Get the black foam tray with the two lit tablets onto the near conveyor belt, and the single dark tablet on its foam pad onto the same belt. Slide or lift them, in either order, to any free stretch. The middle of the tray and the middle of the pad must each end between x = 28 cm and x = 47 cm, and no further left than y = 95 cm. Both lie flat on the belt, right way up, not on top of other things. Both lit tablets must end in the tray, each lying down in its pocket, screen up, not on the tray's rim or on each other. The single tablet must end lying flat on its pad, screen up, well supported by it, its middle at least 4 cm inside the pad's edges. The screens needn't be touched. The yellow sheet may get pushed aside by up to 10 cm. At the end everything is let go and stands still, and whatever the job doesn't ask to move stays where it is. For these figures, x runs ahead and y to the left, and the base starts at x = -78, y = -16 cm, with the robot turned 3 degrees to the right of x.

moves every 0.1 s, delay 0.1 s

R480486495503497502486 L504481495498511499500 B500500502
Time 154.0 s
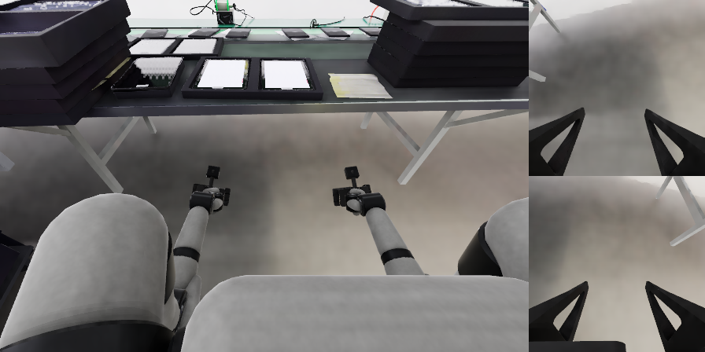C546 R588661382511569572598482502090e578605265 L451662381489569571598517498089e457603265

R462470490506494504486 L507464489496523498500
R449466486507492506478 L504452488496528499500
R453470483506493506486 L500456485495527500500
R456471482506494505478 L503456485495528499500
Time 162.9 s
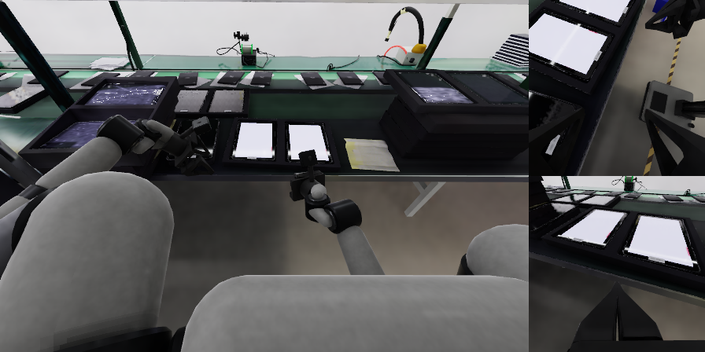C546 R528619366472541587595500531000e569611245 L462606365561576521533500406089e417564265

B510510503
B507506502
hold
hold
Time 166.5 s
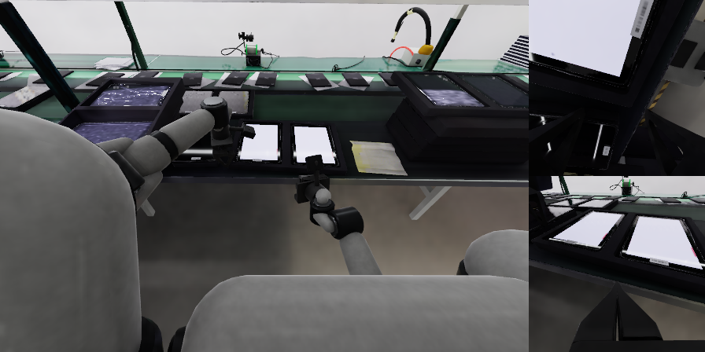C546 R533625368474538589596501528000e567611243 L469620387500600504520504402089e445556299

R502499517502501500500 L501514506
R502496516 L505509506
R503498514 L507503507
R506498511501502500500 L507499507
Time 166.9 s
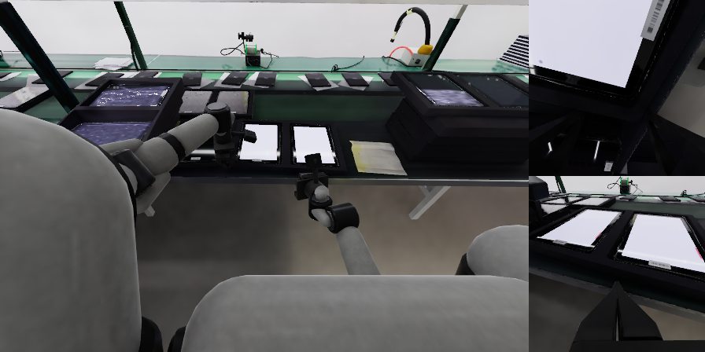C546 R534626373474537589596501527000e566611247 L469625388499600503521503402089e448557301

R507496508 L507498506501500500500
R509497506500503500500 L510497505e508491505
R511497506 L513496505e508490505
R511497505500502500500 L515495505502500497500
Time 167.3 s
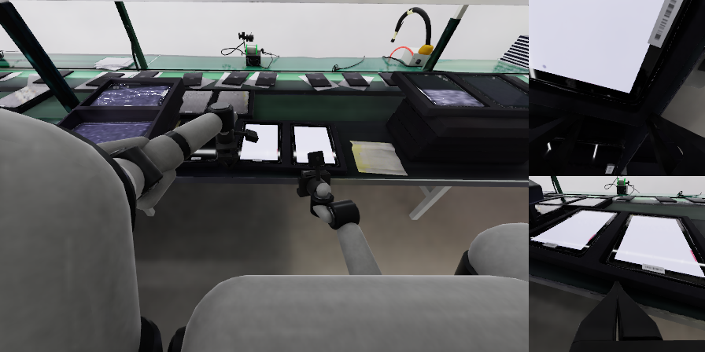C546 R537625375477536590597501525000e565611249 L470625389498600503523503403089e451556302

R513499505500502500500 L517496505503500495500
R517498506500503499500 L521496505503501493500
R521499507500504499500 L523496505503502492500
R521499507500504499500 L524497504504502491500
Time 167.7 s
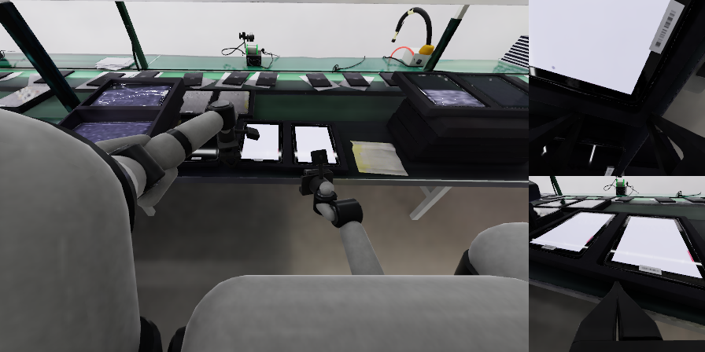C546 R539625377477536590597502524000e565611249 L473624390504600505526503403090e451556303

R520499507500504499500 L526497504504502490500
R518499506500503499500 L526498503503503490500
R500500500500500500500 L500500500500500500500 B500500500
R500500500 L500500500500500500500
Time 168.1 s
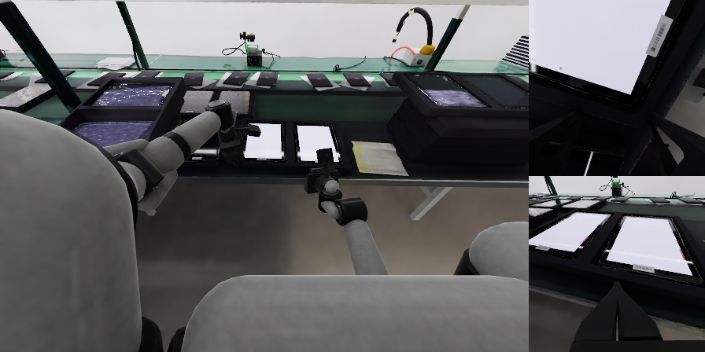C546 R543624378478536591597502523000e566611250 L476624391511599507527504404090e451558302

hold
R502500500 L503500500
L503499500
L503499500
R502499501500502499500 L503500500502502492500
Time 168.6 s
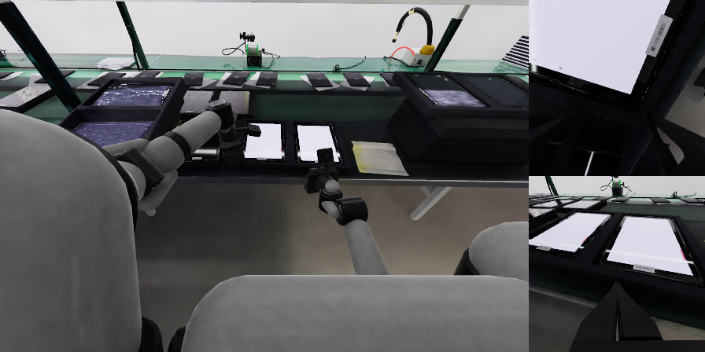C546 R543624378478536591597502523000e566611250 L476624391511599507527504404090e449558301

R504499501500503498500 L503500501504504484500
R506500500499503498500 L503500500505506481500
R506499500500503499500 L503500500505505482500
R507498500500503500500 L505500500505504484500
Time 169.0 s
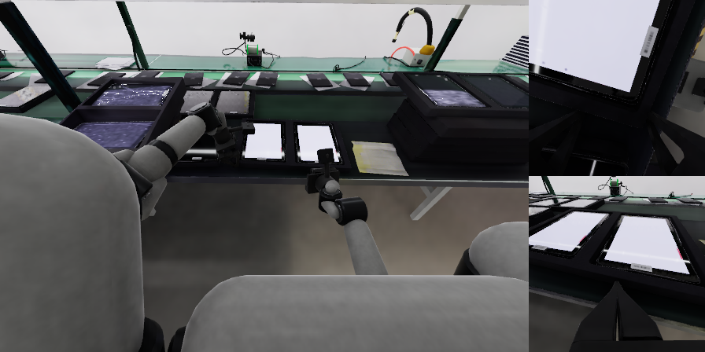C546 R544625378481537591598500520000e565611250 L476624392535593511523503403090e445562298

R507497501500503500500 L507499500504503487500
R509498501500503499500 L511498500503502491500
R512498501500503499500 L515496500502501494500
R515498502500503499500 L520495501502502496500
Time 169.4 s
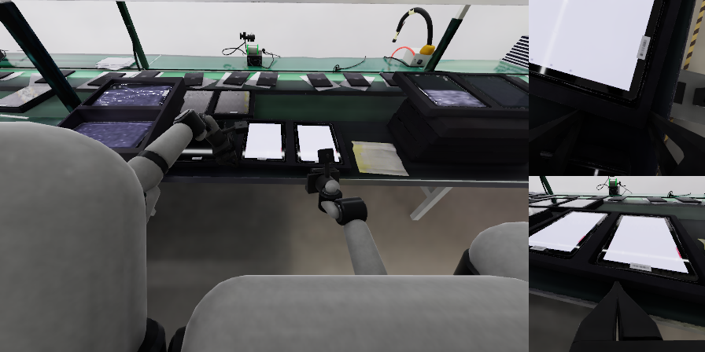C546 R545625378482537591598501519000e565611250 L477624392546588514524503403090e443566296

R516498502500503499500 L523494501502502496500
R514498501 L526494501502501497500
R513498501500502500500 L529494501502501497500
R511498501 L531494501502503498500
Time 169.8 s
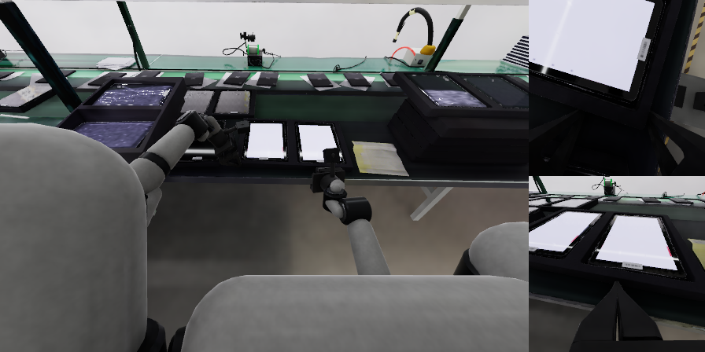C546 R551625379486536592599499516000e565611250 L479624392546587516526504404090e444567296

R508498501500501501500 L533494501501503498500
R507498501 L534494501501503498500
R508498500500501500500 L536495501502504497500
R508498501 L536495500502504497500
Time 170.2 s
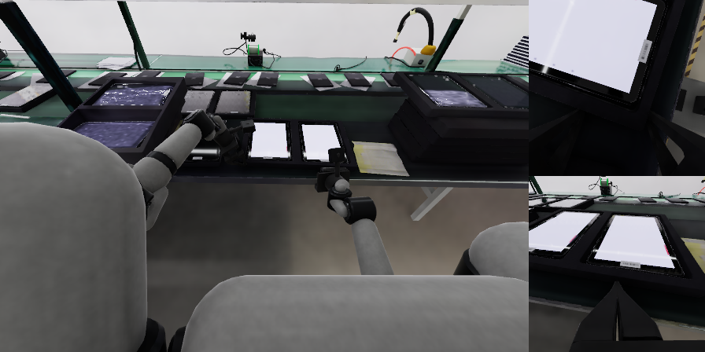C546 R554625379487537592599500514000e566611250 L484624393546587517528504404090e446567297

R508497501500501500500 L534495500501503498500
R509498501 L534495500501503498500
R508498501 L536495499501504498500
R507498501500501501500 L535495499501504498500
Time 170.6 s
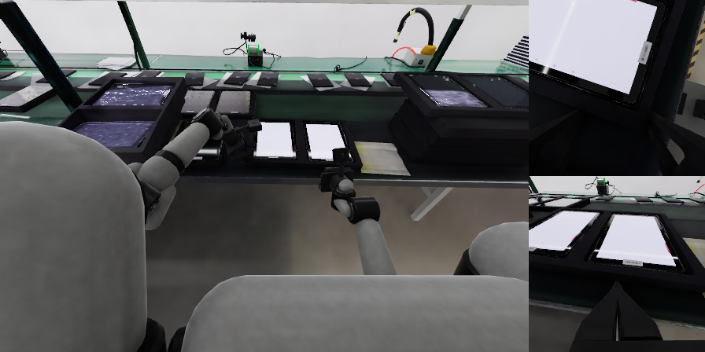C546 R558625379488537592599499513000e566611250 L489624394546587517529504404091e449567298

R506497501 L532495499501504498500
R505497501 L529495498501503498500
R503497501 L524496497501503498500
R501497501 L525495498501504498500
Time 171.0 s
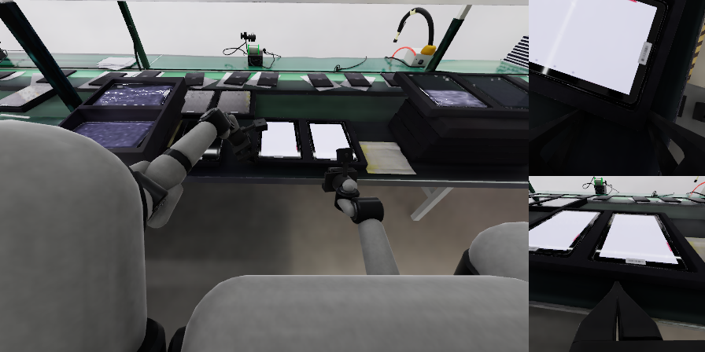C546 R560625379490537592599499511000e567611250 L493624395546587518530504405090e451567299

R502497501 L527494499502504497500
R505497502 L528494499501504497500
R504497502500501500500 L527494499501504498500
R501496501 L522495498501504498500
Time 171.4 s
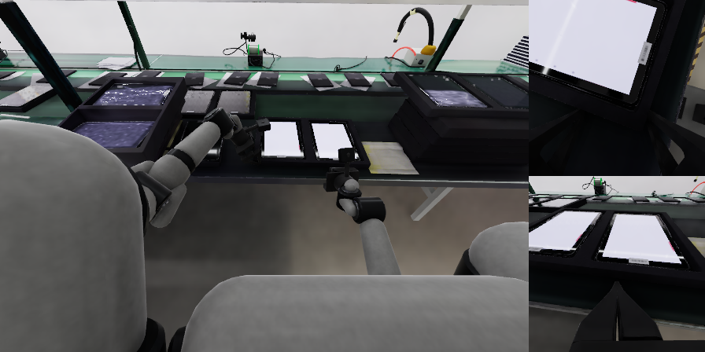C546 R562625380490537592599500511000e567611250 L496624395546587518530504405090e452568299

R500497500e505498501 L520495498501504498500
R501498500e506498501 L519495498501504498500
R501498501 L519495498502504498500
R500498501 L518495498502504498500
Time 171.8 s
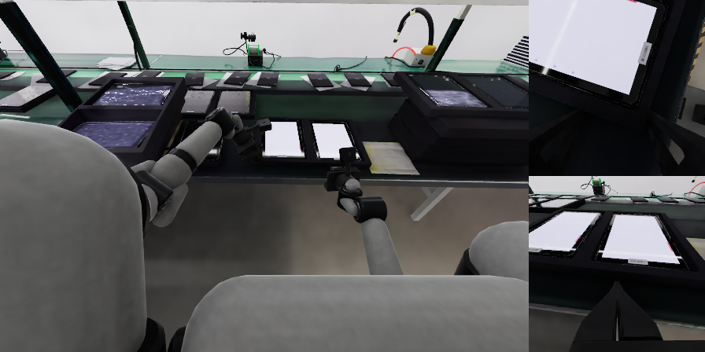C546 R562624380490537593599500511000e568611250 L496624395546587518530503405090e452568300

L519494498502504498500
L519494498502504498500
L519494498501504498500
L518494498501504498500
L518494498501504498500
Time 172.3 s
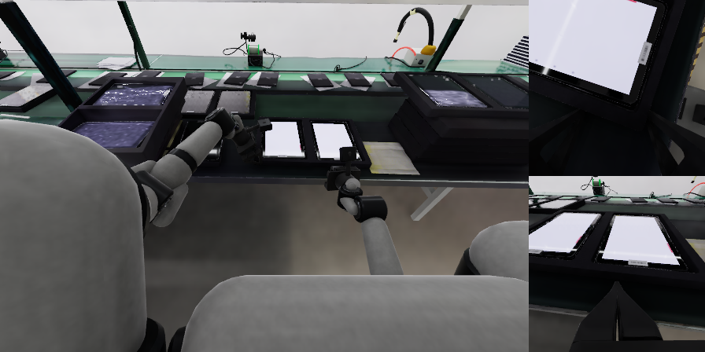C546 R562624380490537593599500510000e568611251 L496624395546587518530504405090e452568300

R499499504 L515495499501504498500
R500497509 L513496500501504498500
R500495512 L512496502501504498500
R500494513 L510496503501503498500
R500495512 L509496505502503499500
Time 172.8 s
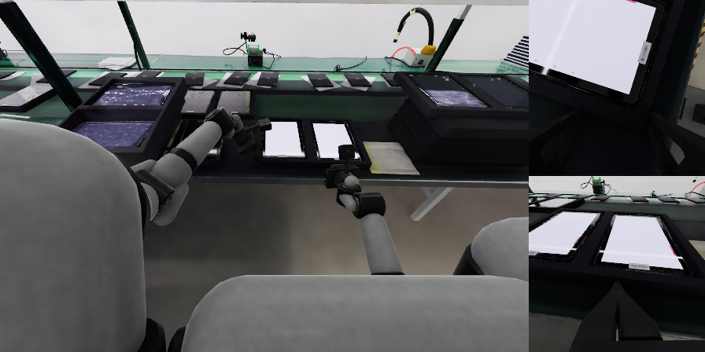C546 R562624383490537592599499511000e569610253 L496624396547587517529503404090e453567300

R500496512 L508496505502503499500
R500496511 L507496504
R500496510 L506496504
R500500500 L500500500500500500500 B500500500
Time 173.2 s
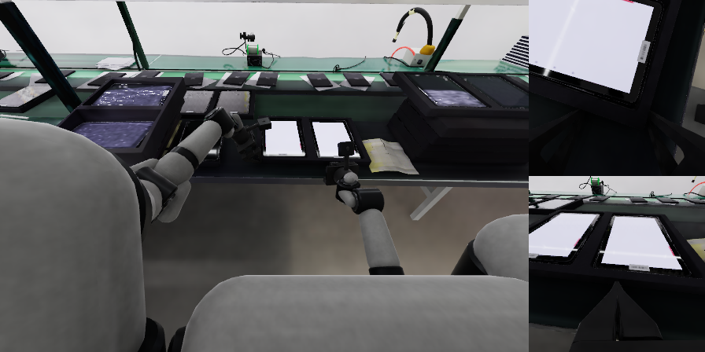C546 R563624385491538592599499510000e568610255 L497624397548586517528504404090e454567301

R500500500500500500500 L500500500 B500500500
R500501497
R500499496 L498500500
R499497498e500500498
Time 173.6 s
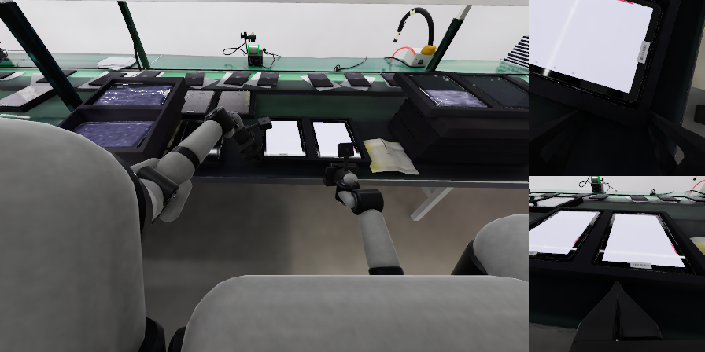C546 R562624385491537592599499510000e568610255 L497624397548586517528504404090e455567301

R499501498
R499501498
hold
hold
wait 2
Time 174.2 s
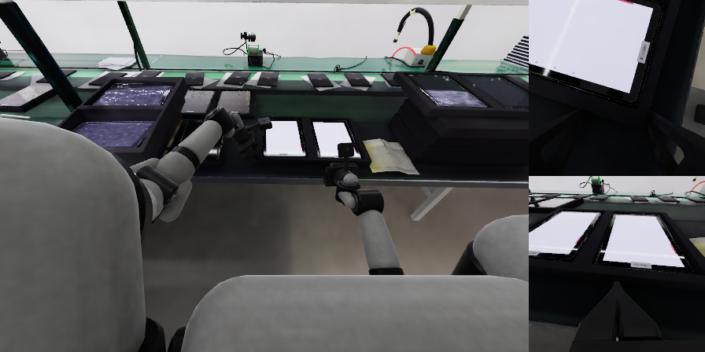C546 R562625384491538592599499510000e568610255 L497624397548586517528504404090e455567301

R500498500
R500498500
R500497500 L500499500500501500500
R500496500 L500499500500502501500
R500495501
R500496502 L501497501
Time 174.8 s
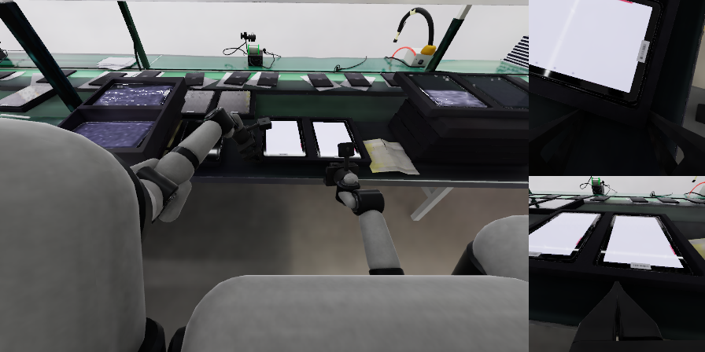C546 R562624384491537592599499510000e568610255 L497624397548586517527504404090e455567301

R500496503 L501497500
R500495503 L501496501
R500494504 L501496501
R500494505 L501496501
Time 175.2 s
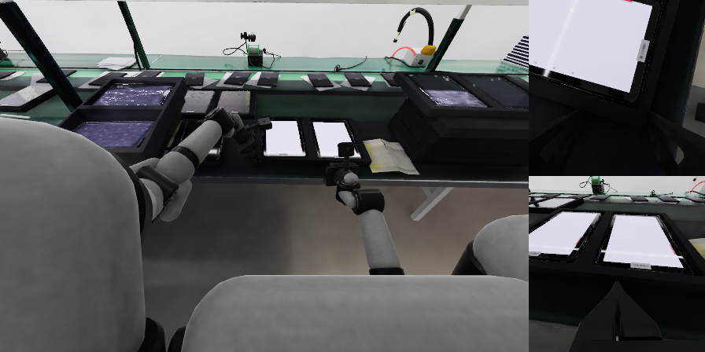C546 R562624384491538592599499510000e568610255 L497624397548586517526504404090e455566302

R500495505 L501496502
R500496505 L501495502
R500498503 L501495502
R500499503 L501497501
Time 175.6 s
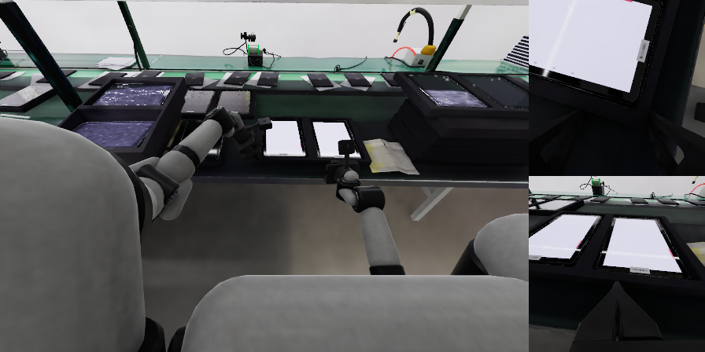C546 R562622385491537592599499510000e569610256 L497624397548586516526504404090e455566302

R501499502 L500497501
R500499502 L500498501
R500499503 L500498501
R501499503 L500498501
R501499502
R500499502
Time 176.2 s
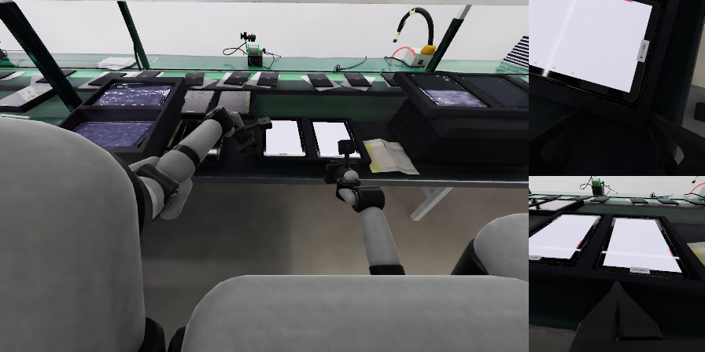C546 R562622385491537592599499510000e568610256 L497624398548586516526504404090e455566302

R500499502
R500501498
R501503494
R501504495
R500504498
R500501502 L501498500
R501499504
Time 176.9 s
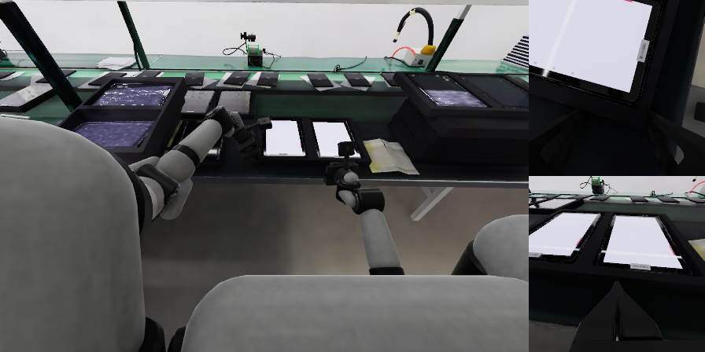C546 R562624384491538592599500510000e568610255 L497624398548586516526504404090e455566302

R501498504
R501494506 L501498501
R500493506 L501498502
R500494506 L501498502
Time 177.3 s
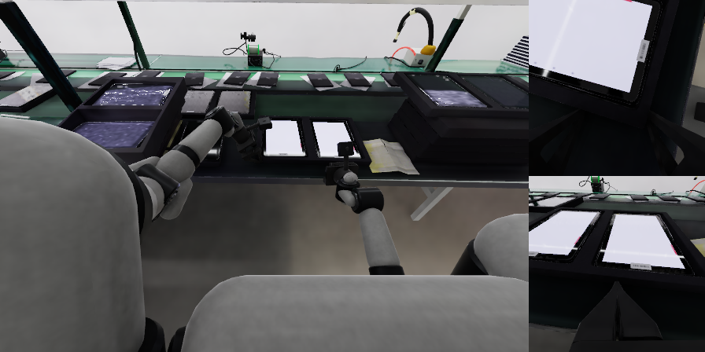C546 R562624385491538592599499510000e568610256 L497624398548586516526503404090e455566302

R500495505 L502498502
R500494507 L502498503
R500494508 L502498502
R500493508 L502498502
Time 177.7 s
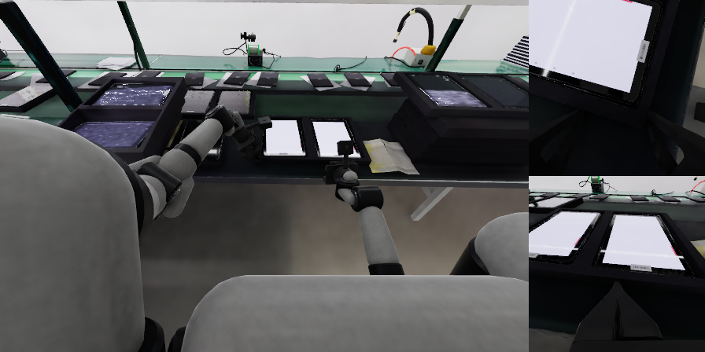C546 R562624387491539592599499510000e568610257 L497624399548586516526503404090e456565303

R500493507 L502499501
R500493505
R499494504
R499494504
